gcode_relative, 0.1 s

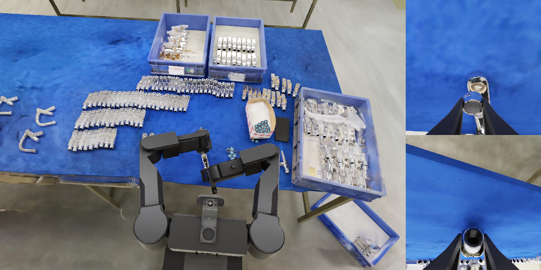R 366 10 22, 47 17 -87, -31 95 2, 26. L 475 49 50, -10 -3 -99, 12 -99 2, 22. Camera -111 19 1220, 52 3 -86, 7 -100 1

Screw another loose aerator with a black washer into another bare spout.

T1 G91 G1 X-0.3 Y0.3 Z-0.2 A0.2 B0.0 C-0.1 S17.9
T2 G91 G1 X0.7 Y0.5 Z-0.4 A0.0 B0.0 C0.0 S11.0
